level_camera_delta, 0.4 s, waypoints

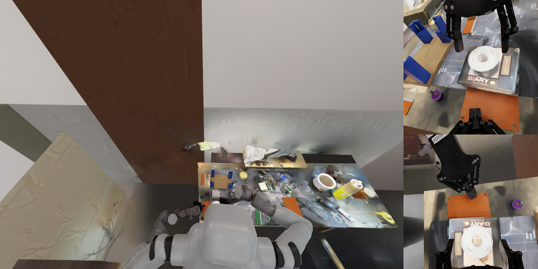R 96 1118 346, -51 86 5, 10 0 100, 70. L 1 1168 349, 79 47 39, 25 33 -91, 0. Camera 1197, -1 76 65, 100 1 0

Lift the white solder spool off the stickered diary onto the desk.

R496534503502497504500 L500500500500500500500
